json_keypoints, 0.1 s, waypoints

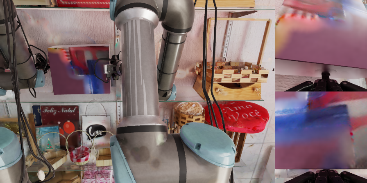R 684 31 146, 89 42 -20, 22 1 97, 0. L 671 341 146, 77 -52 -37, -46 -6 -88, 1. Camera -338 -59 421, 92 -5 -38, -5 -100 1
{"right": {"points": [577.9, -19.2, 170.3, 682.0, 30.6, 135.9, 686.5, 30.7, 155.5]}, "left": {"points": [578.9, 403.9, 190.2, 666.4, 340.9, 136.6, 676.0, 342.0, 154.8]}}

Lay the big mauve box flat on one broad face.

{"right": {"points": [560.0, -18.2, 197.2, 656.1, 30.4, 143.3, 664.4, 30.5, 162.0]}, "left": {"points": [571.7, 403.1, 215.8, 645.9, 338.4, 146.5, 658.6, 339.4, 162.1]}}
